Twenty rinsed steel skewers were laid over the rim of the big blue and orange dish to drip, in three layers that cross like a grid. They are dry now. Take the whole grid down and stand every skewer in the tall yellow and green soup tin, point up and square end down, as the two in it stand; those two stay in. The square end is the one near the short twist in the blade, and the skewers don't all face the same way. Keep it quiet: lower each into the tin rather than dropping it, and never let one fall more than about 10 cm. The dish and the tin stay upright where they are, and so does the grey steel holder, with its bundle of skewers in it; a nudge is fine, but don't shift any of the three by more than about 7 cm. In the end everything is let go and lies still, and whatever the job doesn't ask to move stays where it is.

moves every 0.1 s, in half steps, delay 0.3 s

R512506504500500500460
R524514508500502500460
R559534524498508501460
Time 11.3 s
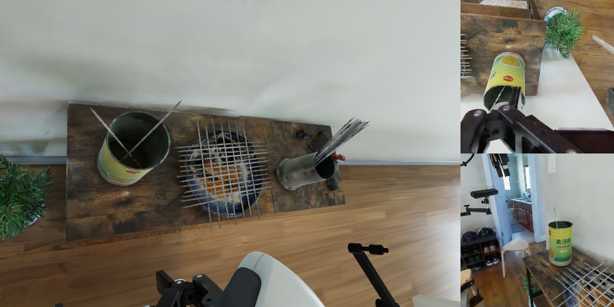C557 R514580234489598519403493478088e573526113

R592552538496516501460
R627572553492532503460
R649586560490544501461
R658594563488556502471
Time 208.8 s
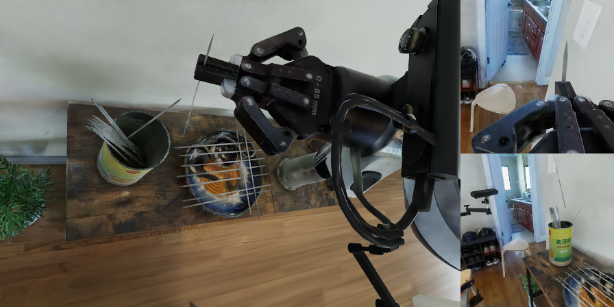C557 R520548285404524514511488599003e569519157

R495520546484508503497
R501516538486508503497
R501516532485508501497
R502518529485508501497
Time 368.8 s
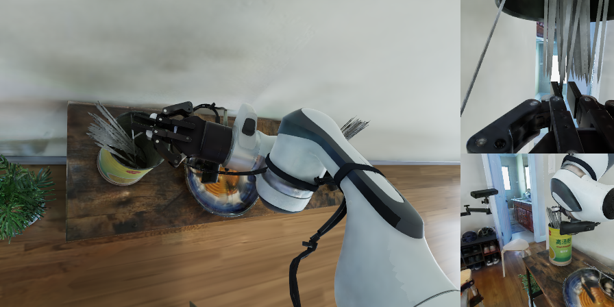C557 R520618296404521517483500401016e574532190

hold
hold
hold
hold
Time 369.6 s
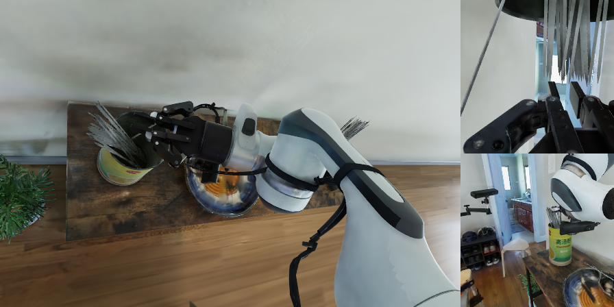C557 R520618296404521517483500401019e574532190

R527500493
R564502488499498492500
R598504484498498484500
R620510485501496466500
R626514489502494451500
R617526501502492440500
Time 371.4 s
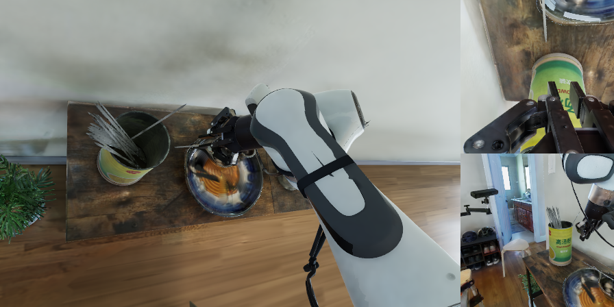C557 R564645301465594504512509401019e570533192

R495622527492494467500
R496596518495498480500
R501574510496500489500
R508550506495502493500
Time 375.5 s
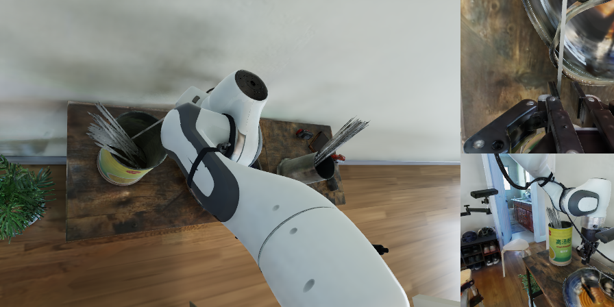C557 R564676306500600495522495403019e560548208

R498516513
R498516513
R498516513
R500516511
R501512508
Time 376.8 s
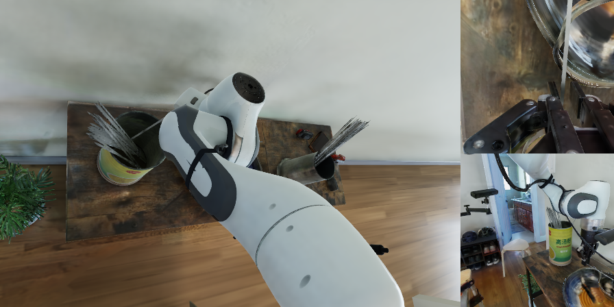C557 R563678306500600496522496402019e560549209

hold
hold
hold
hold
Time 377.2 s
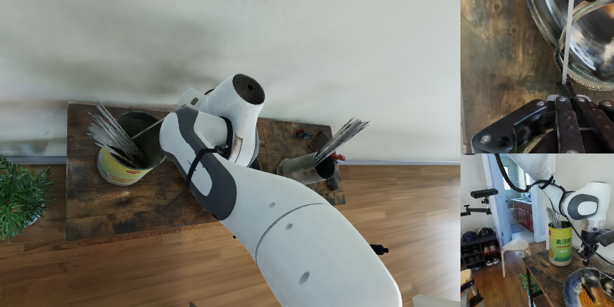C557 R564679307500600496522496402004e560549209

hold
hold
hold
hold
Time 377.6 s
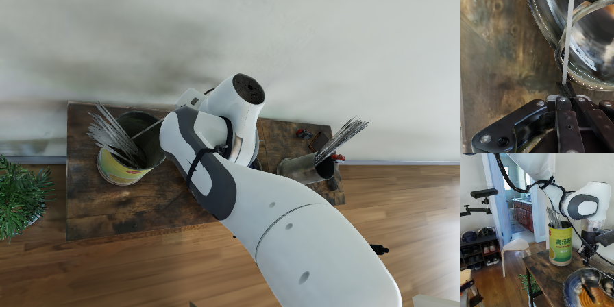C557 R564679307500600497522497403004e560549209

hold
R501488497
R506478498
R511444496
R518412496501502502497
R521364493500504513497
R521326486502506525497
R514298480505512538497
R505286477505514549497
R491286474505516556497
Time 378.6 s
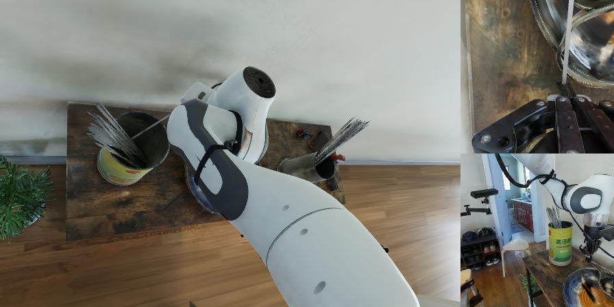C557 R566670309498600497522498402004e562546207

R480290473506514557497
R468296475506514557497
R462300475506514557497
R455302476504512558497
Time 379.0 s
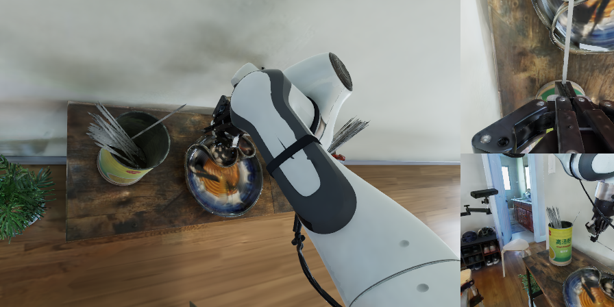C557 R568642309476597501514504401004e569537197

R451304477504512558497
R447304476501512557497
R443306478501512557497
R434308475497512556497
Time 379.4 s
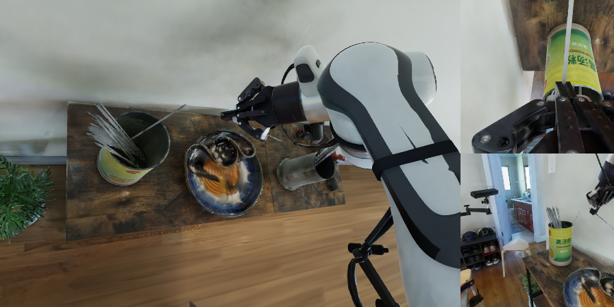C557 R564614307450586506504509401004e574531189

R429310474495512557497
R417316470493512558497
R410320468493512558497
R395330461490510556497
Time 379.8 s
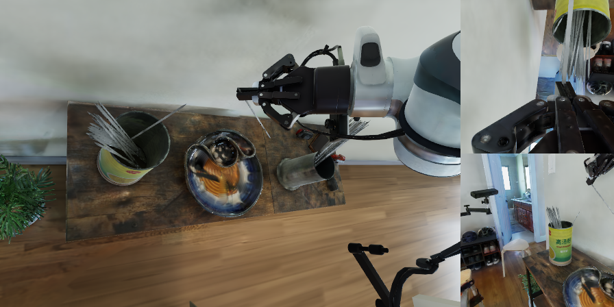C557 R556586306428568511496512401004e576528184

R385340456490510556497
R368368445489508553497
R355394437490508548497
R360438435489506536497
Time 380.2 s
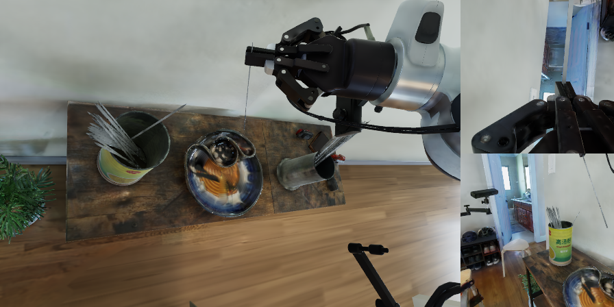C557 R543561305412545514488509401004e575526179

R372470439491508522497
R405494447491508512497
R435500455492508507497
R468498465493506505497
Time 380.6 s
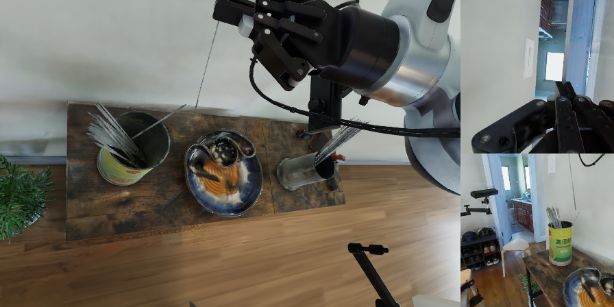C557 R523546300404524514487504401004e572523173

R488496472495506504497
R498492477497506503497
R499492479497506503497
R499490479497506503497
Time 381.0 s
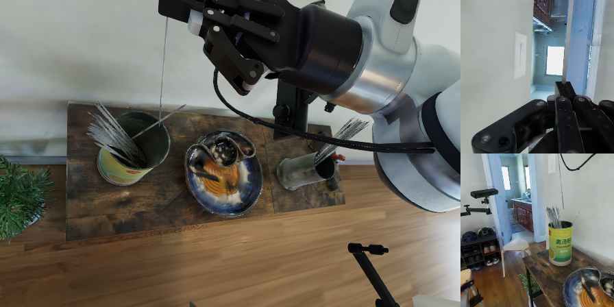C557 R512547297403521514486502401004e569522169

R497490480497504503497
R498490482
R499492485
R499496492
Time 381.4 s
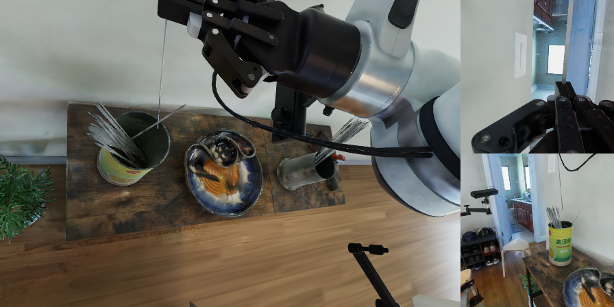C557 R512547296403521515485501401004e569521167

hold
hold
R499502504
R500502506
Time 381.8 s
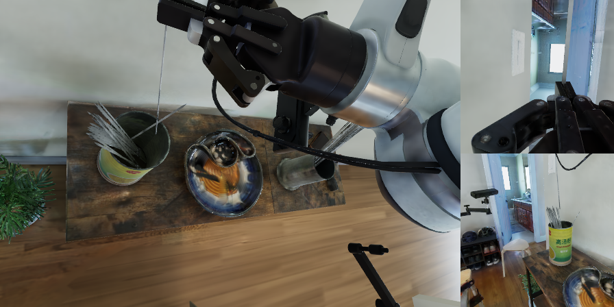C557 R512546294403520516484501401004e569521164

R500500506
R500500506
R500500506
R500500506
R500500506
R500500506
R499498504
R499496504
R499496503
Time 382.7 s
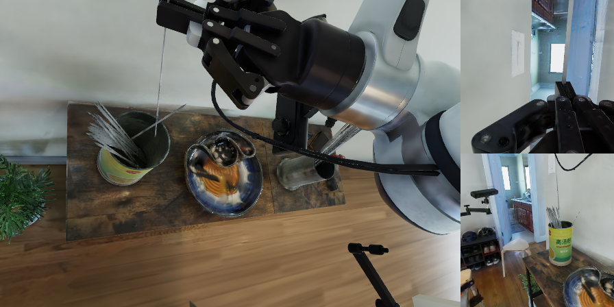C557 R512546293403520516483500401004e569521164

hold
hold
hold
hold
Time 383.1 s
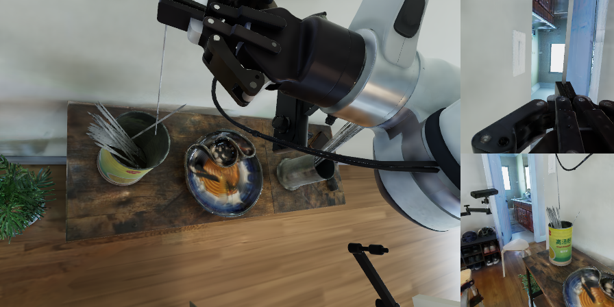C557 R512546294403520516483500401004e569521165

hold
R501512497
R501524497
R505556496
R507586495
R512620492
R516642490
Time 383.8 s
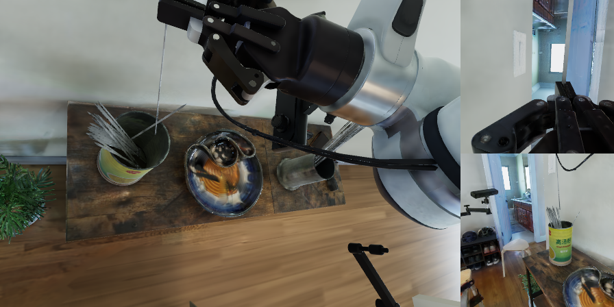C557 R512547295403520516483499401004e569521166

R518652490
R518654491506502500497
R518652491506504500497
R518650491506504500497
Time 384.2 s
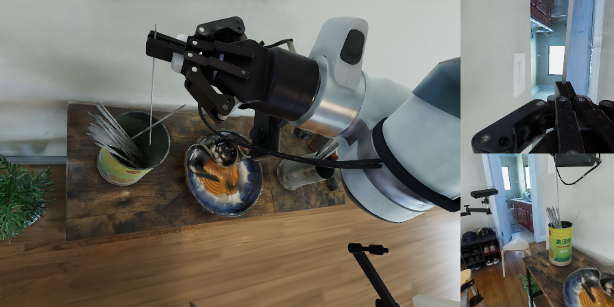C557 R513563295403521514485497401004e569522169

R520648491506504498497
R520646491506502498497
R518632491506502500497
R516620492506502500497
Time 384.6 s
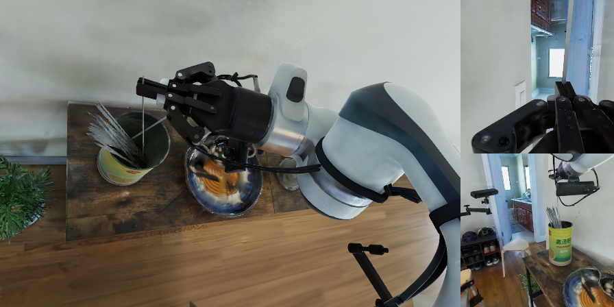C557 R515585294403521515484497401004e570524176

R515600495508502499497
R514582493508502499497
R511556494508502499497
R511538494506502498497
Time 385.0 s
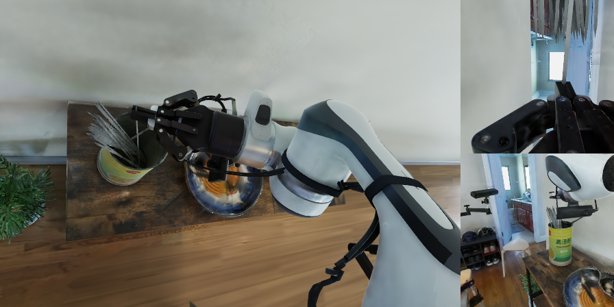C557 R517605294403521515484497401004e572528183

R508520493506502498497
R508508493506502498497
R506504494508502497497
R506502494508502497497
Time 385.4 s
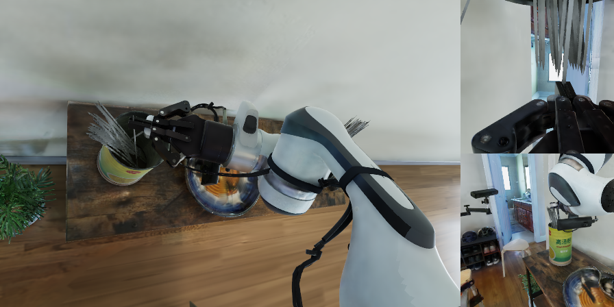C557 R518614294403520515485497401004e573530188

R506502494506502498497
R506502494506502498497
R506502494506502498497
R506500492
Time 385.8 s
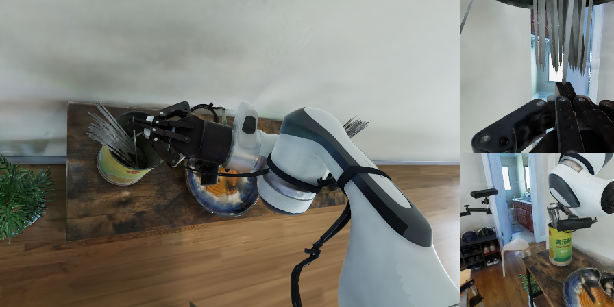C557 R518615294403520515485497401004e573531188

R504498492
R502496493
R500494494
R499494496
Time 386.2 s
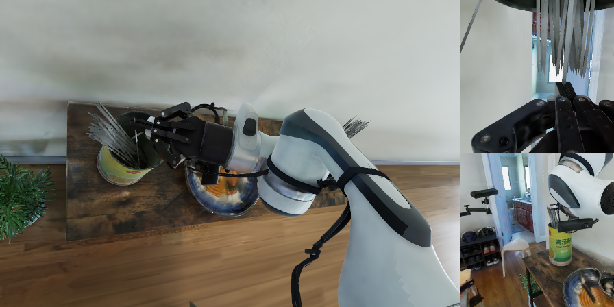C557 R519616294403521515484500401004e573531188

R499496498
hold
hold
hold
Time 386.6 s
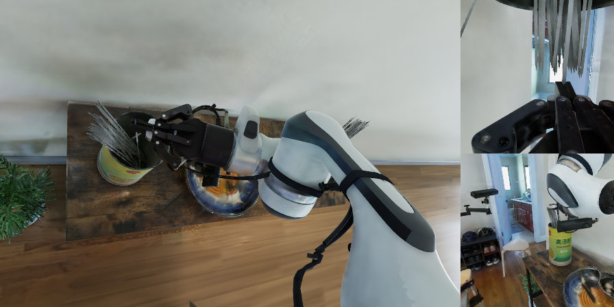C557 R519615293404521516484500401004e573530187

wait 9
R499502503498500501515
R499502503498500501515
R499502503498500501515
R499502503498500501506
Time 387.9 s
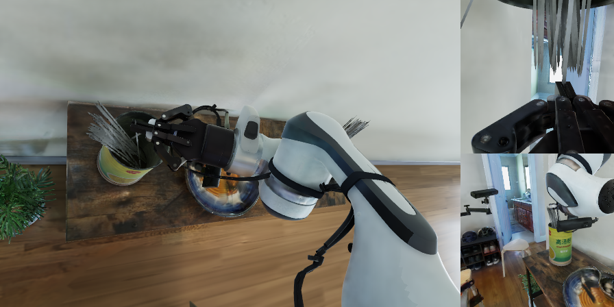C557 R519615293404521516484501401004e573530187

hold
hold
hold
hold
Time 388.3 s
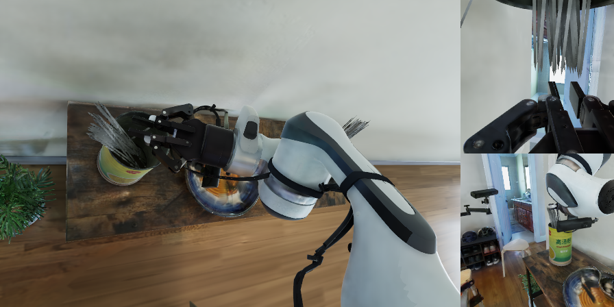C557 R519615293404521516484500401019e573530187

hold
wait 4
R512498498500500500517
R522494496500500500517
R554480490500500500514
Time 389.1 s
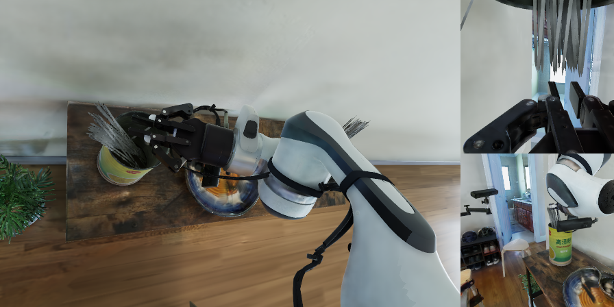C557 R519615293404521516483500401019e573530187

R581468482500500500505
R611448471
R629432463
R627420457
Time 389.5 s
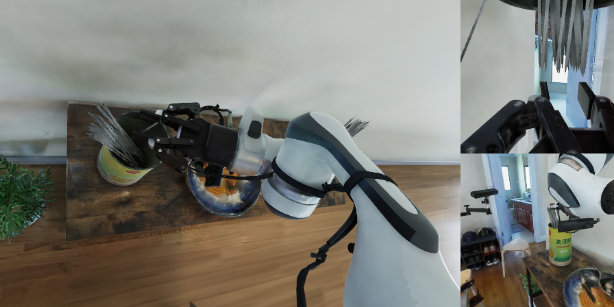C557 R522614294404521518482500402036e574530187

R616416457499494498500
R591424457499494496500
R571436460499492496500
R547454464499492496500
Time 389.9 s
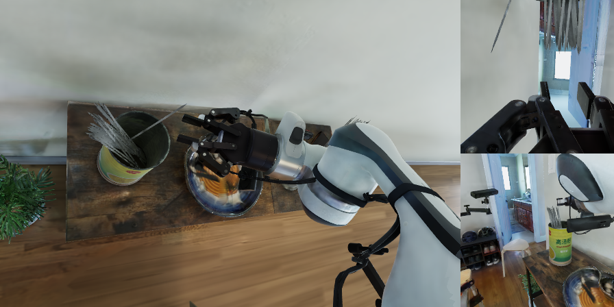C557 R541606293404519519480500402035e578529184

R530468470499492496500
R516482473499494496500
R508490474499494496500
R503494473497494497500
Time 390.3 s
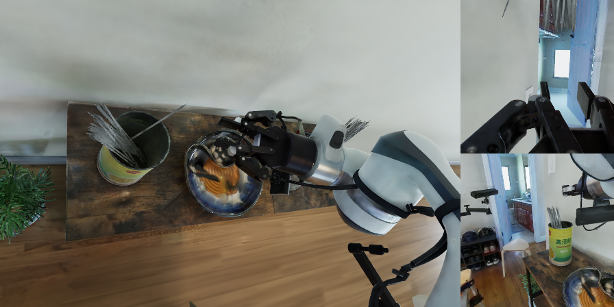C557 R552597290404519519481500402035e580527180

R503494473497494497500
R503494473499494498500
R503494473499494498500
R503494478
